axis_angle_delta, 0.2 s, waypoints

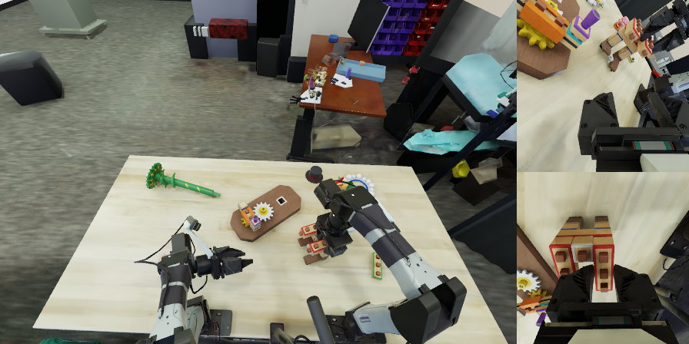R 219 -148 149, -2 -2 -100, -94 -35 3, 31. L 176 116 135, 34 -90 -26, -53 -41 74, 57. Camera -58 76 865, 63 1 -78, 4 -100 2

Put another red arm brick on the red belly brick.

right position: -0.1 0.1 -0.2; rotation: 0.63 -0.67 0.39 1.3; gripper: 0.0
left position: 0.0 0.0 0.0; rotation: 0.12 0.99 0.10 0.1; gripper: 5.8
